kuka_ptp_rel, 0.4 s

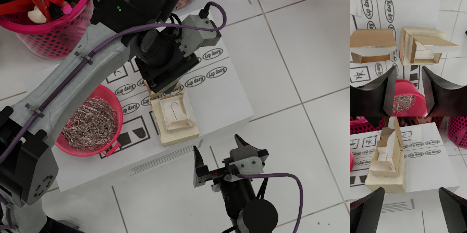R joints 19 83 11 62 -20 0, 306 -54 103, 76 63 -16, 63 -78 -6, 84. L joints -12 114 101 -64 23 27, 384 88 138, 13 -42 -90, -68 -70 23, 39. Camera 148 -29 966, 20 8 -98, 38 -92 0

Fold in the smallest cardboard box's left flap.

R: PTP_REL {A1 14.37, A2 8.08, A3 -1.26, A4 9.82, A5 14.05, A6 1.51}
R: GRIP(82.8)
L: PTP_REL {A1 -0.03, A2 -0.41, A3 -0.71, A4 -0.12, A5 -0.20, A6 0.43}
L: GRIP(0.0)
